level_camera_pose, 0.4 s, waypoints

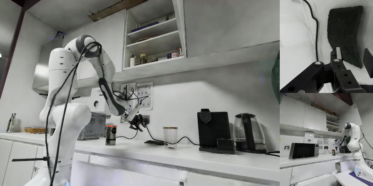R 24 5 1051, 70 61 38, -52 80 -31, 34. Camera 529, -1 -25 97, 100 -3 0
R506501513570561538448580469034

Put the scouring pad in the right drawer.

R517511520569560540448580469034
